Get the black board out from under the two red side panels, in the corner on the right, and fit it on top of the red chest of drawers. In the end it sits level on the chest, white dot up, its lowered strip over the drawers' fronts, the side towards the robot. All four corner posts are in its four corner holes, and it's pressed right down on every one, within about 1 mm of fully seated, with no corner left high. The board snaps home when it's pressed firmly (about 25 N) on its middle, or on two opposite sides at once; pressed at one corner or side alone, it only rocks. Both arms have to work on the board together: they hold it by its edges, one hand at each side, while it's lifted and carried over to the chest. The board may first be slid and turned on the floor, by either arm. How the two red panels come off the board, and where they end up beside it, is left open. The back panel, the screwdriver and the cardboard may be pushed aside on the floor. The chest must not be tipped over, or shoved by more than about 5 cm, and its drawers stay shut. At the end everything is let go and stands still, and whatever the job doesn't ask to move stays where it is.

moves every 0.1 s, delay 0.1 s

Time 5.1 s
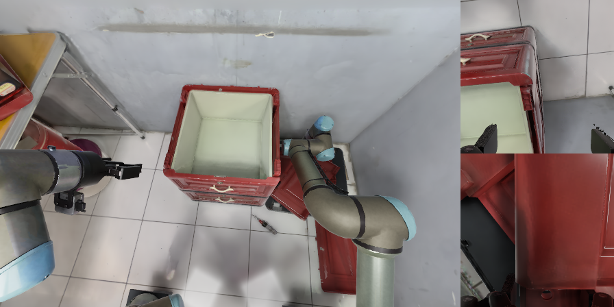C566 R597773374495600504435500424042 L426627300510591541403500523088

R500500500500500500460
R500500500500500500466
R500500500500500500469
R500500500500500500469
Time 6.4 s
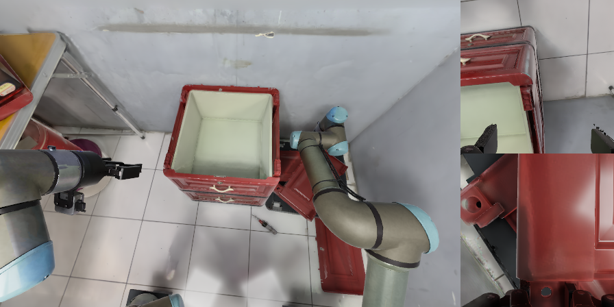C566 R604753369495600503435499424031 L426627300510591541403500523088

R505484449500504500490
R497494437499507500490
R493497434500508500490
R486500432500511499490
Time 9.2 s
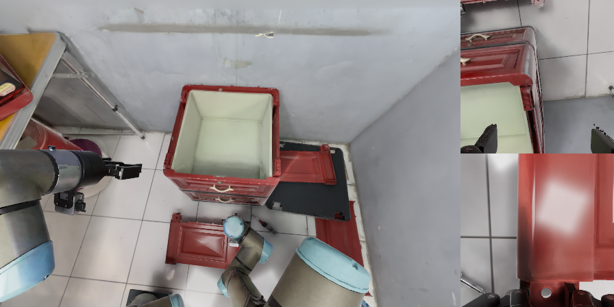C566 R499770272502599513400501509031 L426627300510591541403500523088

R497537501
R499531501
R500526501
R500515500
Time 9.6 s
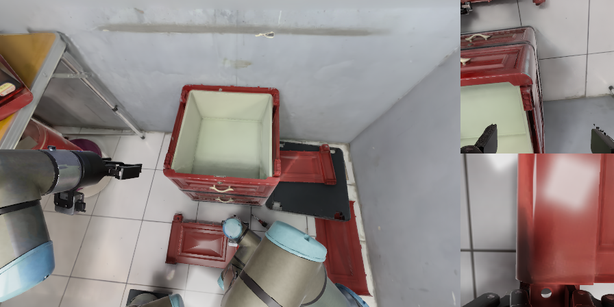C566 R498782273502599513400501509031 L426627300510591541403500523088

R500509500
R500503500500500501530
R500501501500500501530
R499500501500500500530
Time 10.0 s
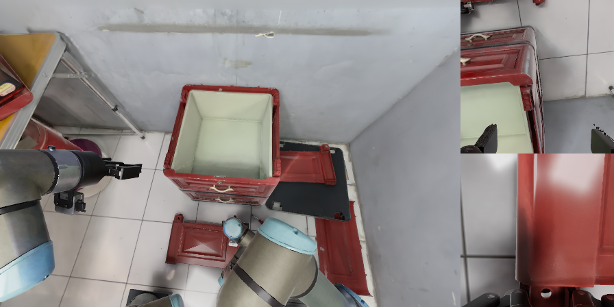C566 R498784272501599513400500509037 L426627300510591541403500523088

R500499501500501500524
R499499500500501500511
hold
hold
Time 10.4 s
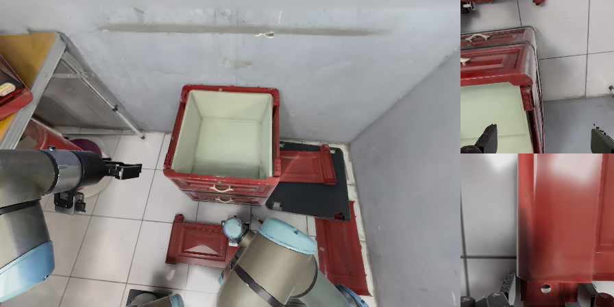C566 R498784272501599513400500510061 L426627300510591541403500523088

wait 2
R500494500
R500488500
R504476501500499500526
R507469501500499500526
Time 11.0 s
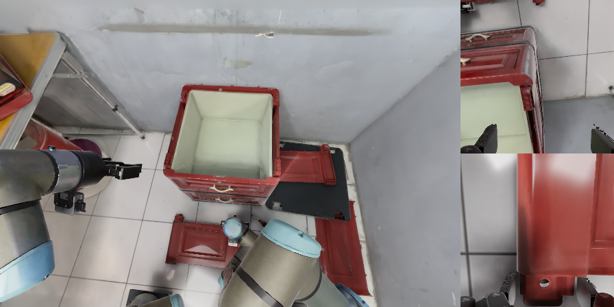C566 R498780273501599513400500509061 L426627300510591541403500523088

R521465503501499500526
R532468505501499501513
R552476509
R562484511501498501500
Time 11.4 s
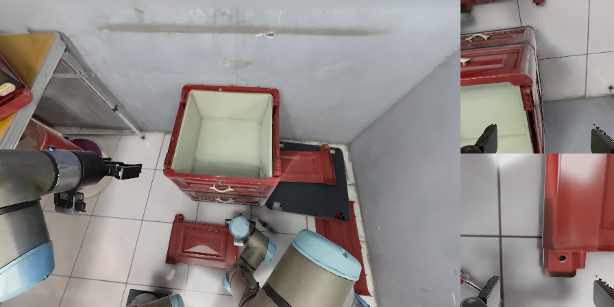C566 R508768274500599514400499508087 L426627300510591541403500523088

R571490513501497501500
R572491515501497502500
R572491518500497502500
R572492520
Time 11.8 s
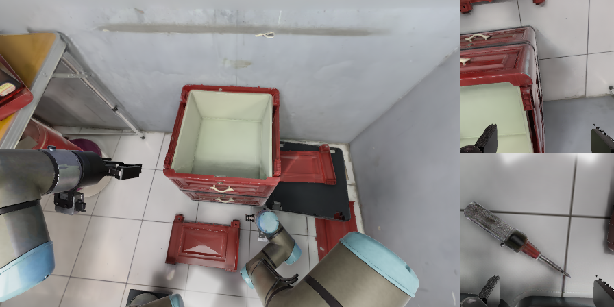C566 R535765279498599515400497504087 L426627300510591541403500523088

R570492525500498501500
R569493528
R566493534499499501500
R564494537498499500500
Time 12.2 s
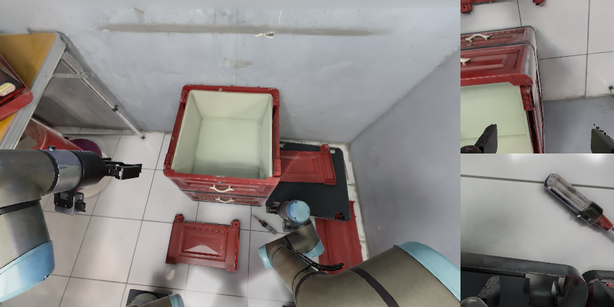C566 R560762289497599515400496503087 L426627300510591541403500523088

R562494542497499500500
R561495543497500499500
R559496545497501499500
R557496546497501499500
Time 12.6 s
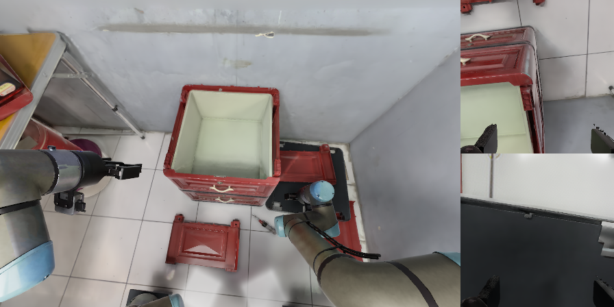C566 R582759305497599511400497502087 L426627300510591541403500523088

R556496548496501499500
R556496549496500499500
R555497550496501499500
R555497550497501499500
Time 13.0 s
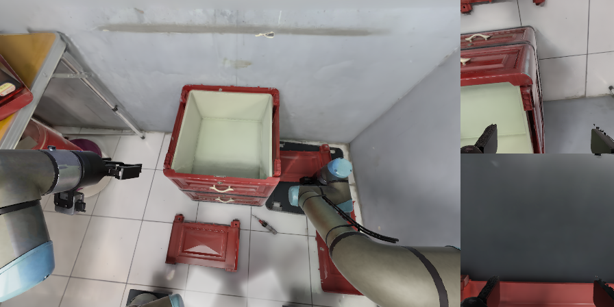C566 R602757323498600507400498503087 L426627300510591541403500523088

R554497551496501499500
R554497551496501499500
R549498546496501499500
R544499540497501499500
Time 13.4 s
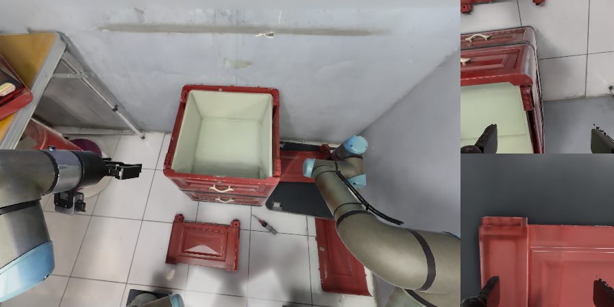C566 R622755342499600503400499505087 L426627300510591541403500523088

R531500527
R522500519
R510502507
R505502503
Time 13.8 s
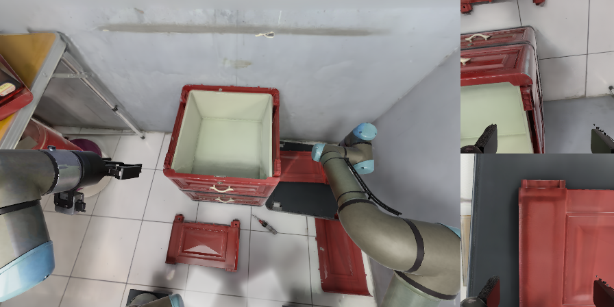C566 R631755351500600501400500505087 L426627300510591541403500523088

R500503498
R500503499
R500503499
hold
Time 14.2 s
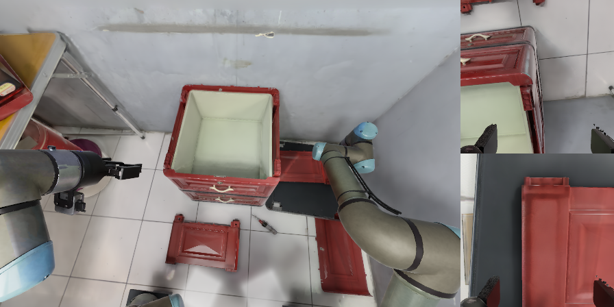C566 R631755351500600501400500505087 L426627300510591541403500523088

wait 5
R500504499
R500508498499500500500
R499518497
R499524497
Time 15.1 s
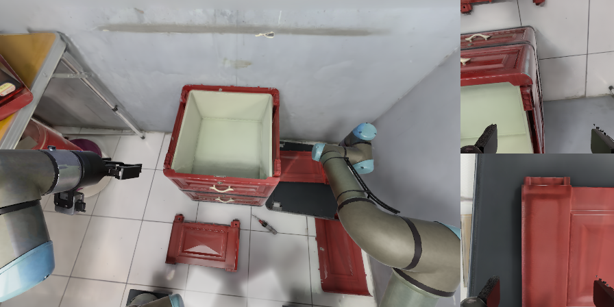C566 R631758350500600500400500505087 L426627300510591541403500523088

R498530497
R498532496
R498529497
R499524498
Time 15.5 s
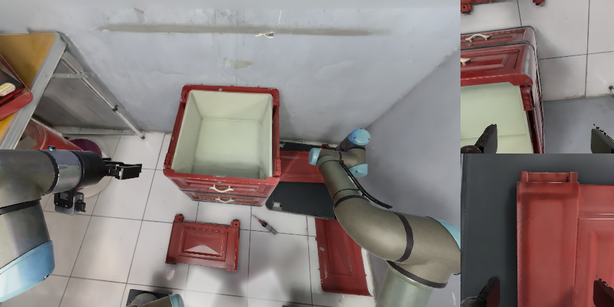C566 R630769349500600500400500505087 L426627300510591541403500523088

R499516500
R500511500
R500505500499500500460
R500501501499500500460
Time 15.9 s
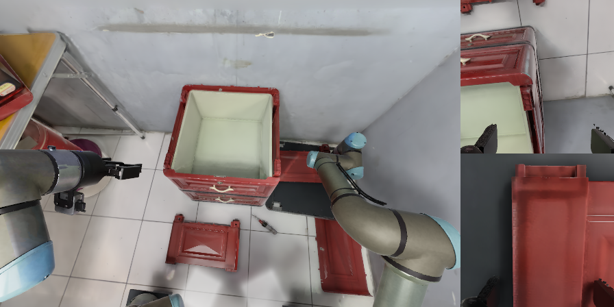C566 R630774349500600500400500505087 L426627300510591541403500523088

R500499500499500500460
R499500500500500500460
R499500500500500500460
R499500500500500500460
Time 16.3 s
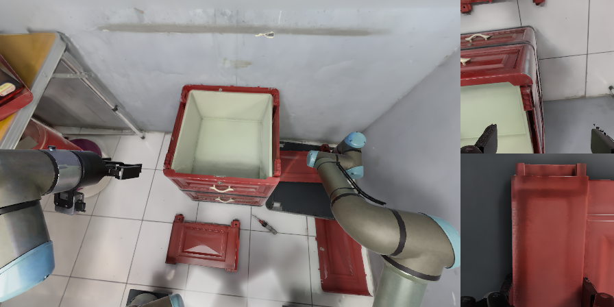C566 R630774349500600499400500505060 L426627300510591541403500523088

R499500500500500500460
hold
R501495500
R504490499
R509479496
R515471494500499500490
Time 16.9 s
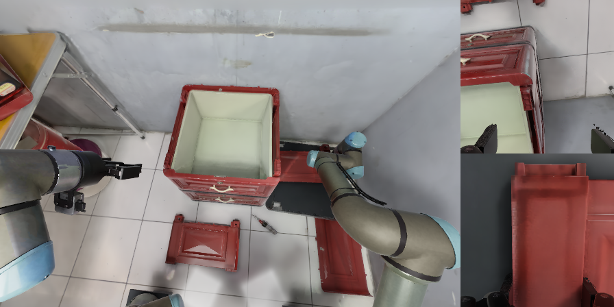C566 R631772348500600499400500505060 L426627300510591541403500523088

R518470482500495500490
R519473471500492500490
R517482452501488500490
R515488443501486499490
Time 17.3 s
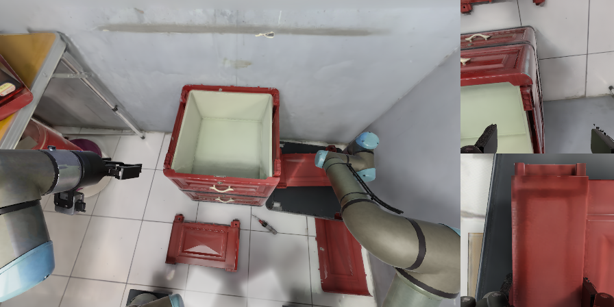C566 R638763338500600499400500497060 L426627300510591541403500523088

R509496433501484499490
R505496432501483499490
R497498431501484500490
R491498432501484500490
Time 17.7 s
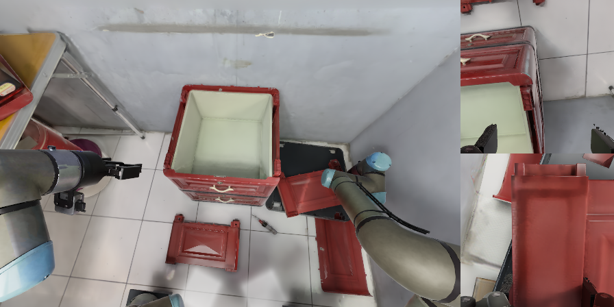C566 R639762313501600499403501476060 L426627300510591541403500523088

R479498436501487500490
R471498439501489500490
R459498447501494500490
R452499452501496500490
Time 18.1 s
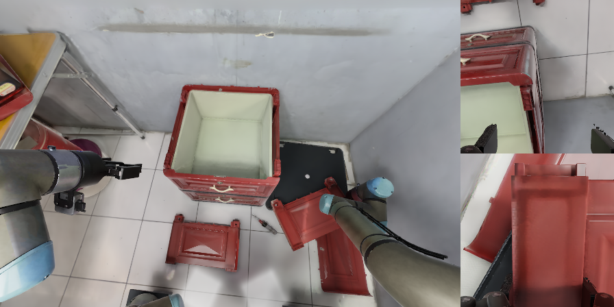C566 R630763290501600500407501462060 L426627300510591541403500523088

R444499459
R441499462501501500490
R437499468501503500490
R436499470502505500490
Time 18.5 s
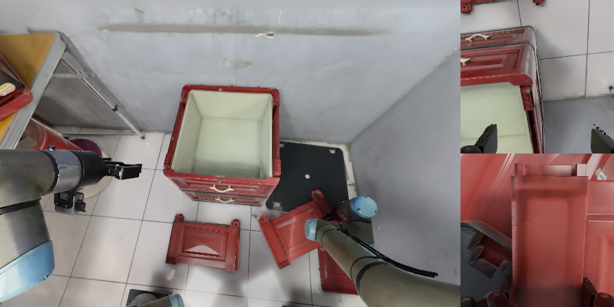C566 R608763275501600501407502463060 L426627300510591541403500523088

R434499474502505500490
R434499475502506500490
R433500477501507500490
R433500478501507500490
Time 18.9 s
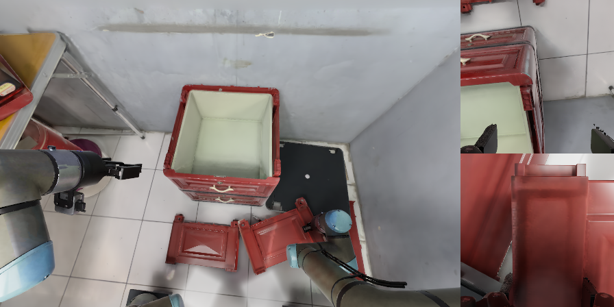C566 R584763266502600503405502470060 L426627300510591541403500523088

R431500480501508500490
R431499481502508500490
R431500482502508501490
R431500482502508501490
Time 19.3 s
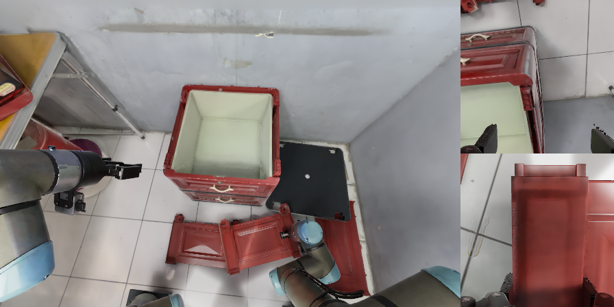C566 R559763259502600504402503480060 L426627300510591541403500523088

R430500483501508500490
R430500483501509500490
R430500484502509500490
R430500484502509501490
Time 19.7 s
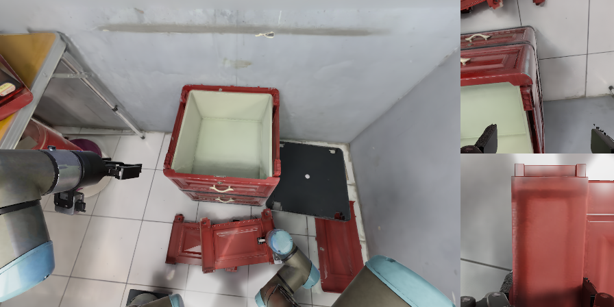C566 R534764253502600505400503491060 L426627300510591541403500523088

R429501484502509500490
R430501485502509500490
R434504486502509500490
R440506487502508500490
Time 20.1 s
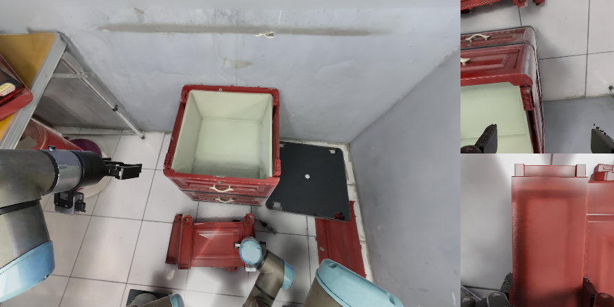C566 R508764247503600508400503503060 L426627300510591541403500523088

R455513490501506500490
R466518492501504500490
R483521496
R490520498
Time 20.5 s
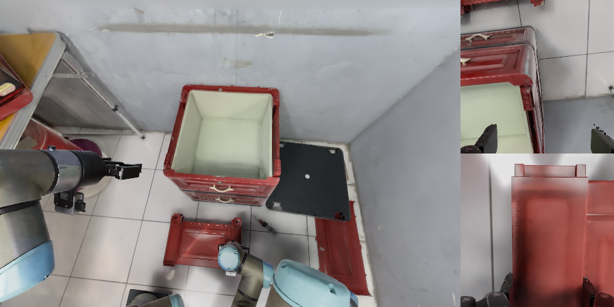C566 R495770244504600509400503509060 L426627300510591541403500523088

R498514500
R498509500
R499503500500500500527
R499501500500500500527
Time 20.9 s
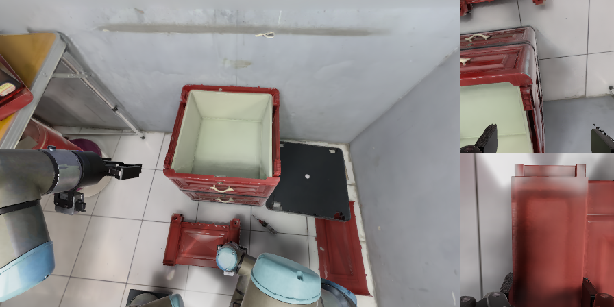C566 R495774244504600509400503509060 L426627300510591541403500523088

R499499500500500500527
R499499500500500500522
R499499500500500500509
hold
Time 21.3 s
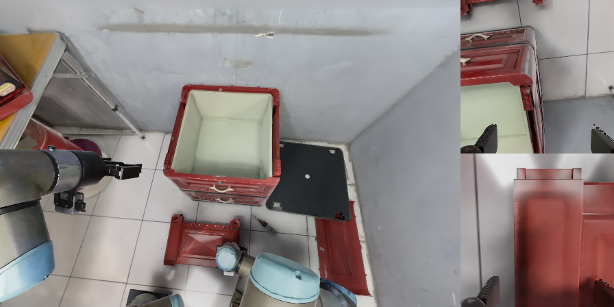C566 R495774244504600509400503509087 L426627300510591541403500523088

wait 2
R500494500
R500489500
R502479501500503500500
R505473502500506500500
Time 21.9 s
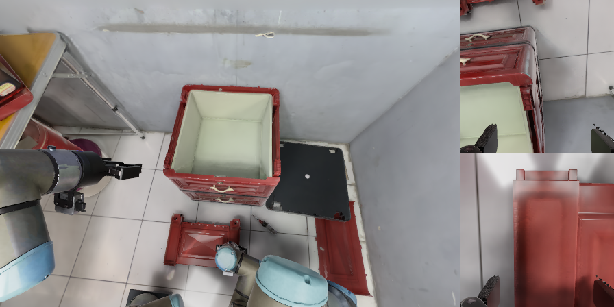C566 R494771244504600509401503510087 L426627300510591541403500523088

R513472506499515501465
R519476509499522501465
R527486512499533501465
R530493514499538501481
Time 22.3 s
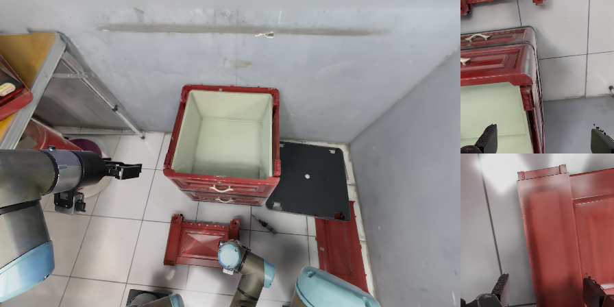C566 R500761247505600507406502534055 L426627300510591541403500523088

R535500515498543501500
R535501515498543501500
R535502516499543502500
R534503516500543502500
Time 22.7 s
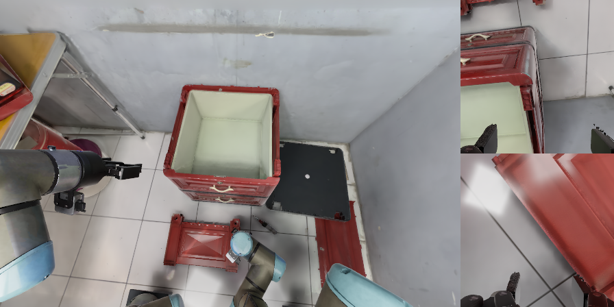C566 R513761253506600502438502578052 L426627300510591541403500523088

R534505516500543502500
R535506515499544501500
R535507516499543502500
R535507516500543502500
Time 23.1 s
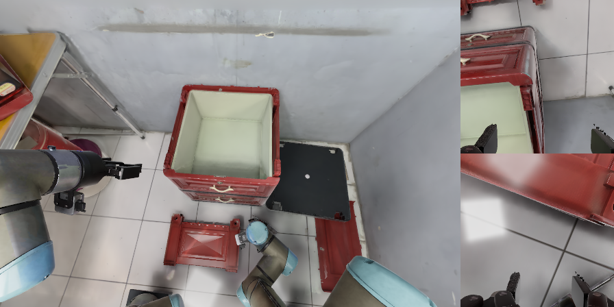C566 R525763258504600499488501599052 L426627300510591541403500523088

R534507515501543502500
R534507515501544501500
R531506514500539501500
R528506513500534501500
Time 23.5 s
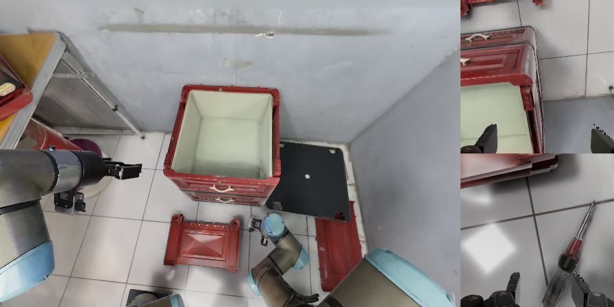C566 R538765264502600499541500591052 L426627300510591541403500523088

R519504509500524501500
R514503506501517501500
R506502502500508501500
R503502500500503500500
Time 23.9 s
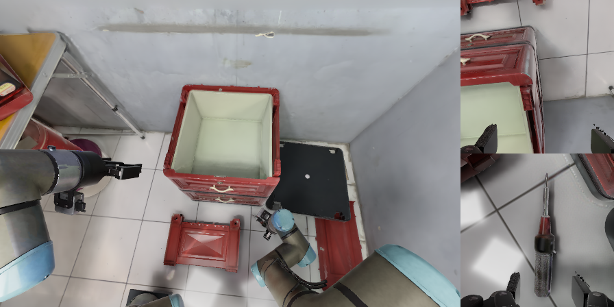C566 R543766267500600500562500579052 L426627300510591541403500523088

hold
hold
hold
hold
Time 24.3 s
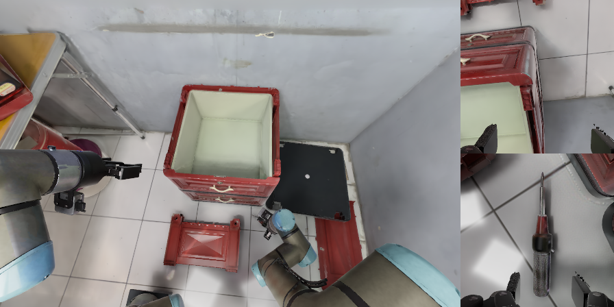C566 R543767266500600499562500579052 L426627300510591541403500523088

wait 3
R501504500
R501508499
R501517498
R500523498
R500530498
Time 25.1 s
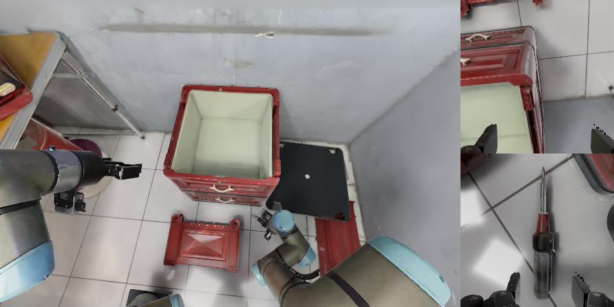C566 R544772266500600499562501579052 L426627300510591541403500523088

R500531498501499501500
R500528499
R500523499
R500515500
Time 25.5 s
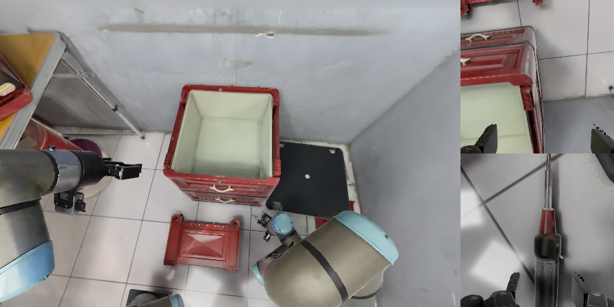C566 R544782265500600500561500579052 L426627300510591541403500523088

R500510500
R499504501500500500460
R499501501500500500460
R499499501500500500460
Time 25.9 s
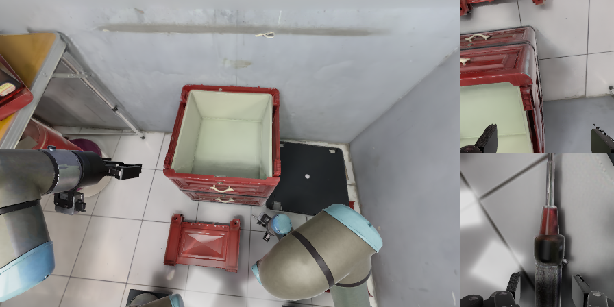C566 R544785265500600499561501579036 L426627300510591541403500523088

R499499501500500500464
R499499501500500500475
R499499501501500500475
R499499501501500500475
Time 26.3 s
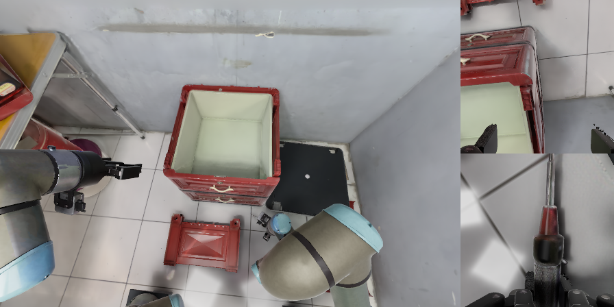C566 R544785265500600499561501579025 L426627300510591541403500523088

R505499498
R510500495
R522500488
R529500484
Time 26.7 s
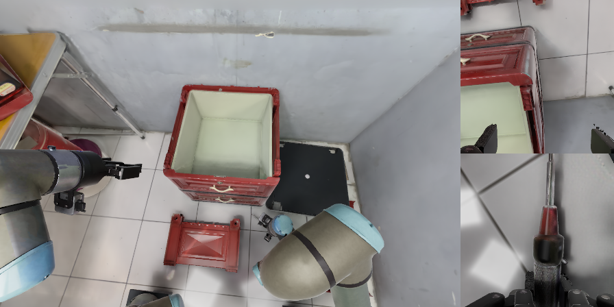C566 R546784264500600500561500579025 L426627300510591541403500523088

R541500477
R545500475
R549501473
R548501472
